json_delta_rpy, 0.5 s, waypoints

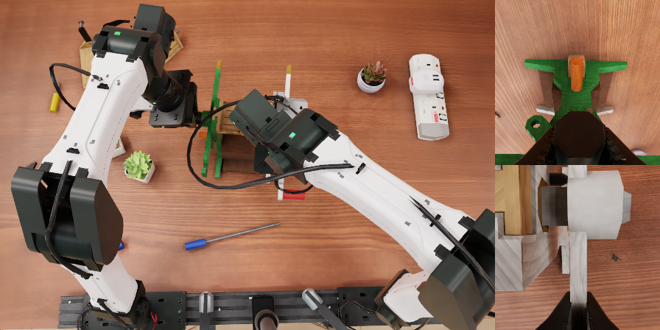R 271 -45 145, 29 -3 -96, -11 -99 0, 8. L 353 124 152, -1 -31 -95, 99 -13 3, 24. Camera 27 19 880, 30 0 -95, -3 -100 -1

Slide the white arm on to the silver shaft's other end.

{"right": {"position": {"x": 0.1, "y": 6.2, "z": 0.2}, "rotation": {"roll": 0.2, "pitch": 0.2, "yaw": -0.7}, "grip": 0.00}, "left": {"position": {"x": -0.4, "y": -2.0, "z": 0.6}, "rotation": {"roll": -0.5, "pitch": 0.1, "yaw": -0.1}, "grip": 0.00}}
